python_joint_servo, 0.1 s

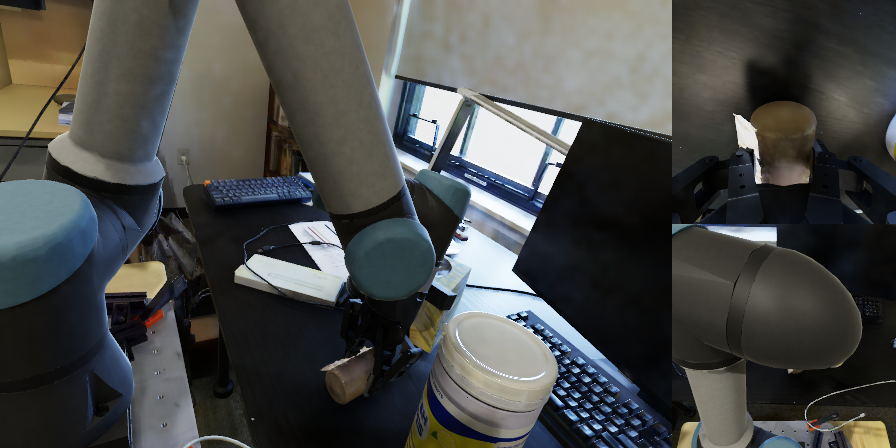R joints -203 -73 134 -137 -100 -32, 362 -51 33, -29 -6 -96, 18 -98 1, 40. Camera 85 -367 448, 48 77 -41, 87 -46 14
arm.servo_j([-3.537, -1.277, 2.333, -2.384, -1.742, -0.551])
arm.gripper.move(0.040)

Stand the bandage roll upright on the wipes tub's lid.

arm.servo_j([-3.540, -1.508, 2.413, -2.421, -1.734, -0.424])
arm.gripper.move(0.000)
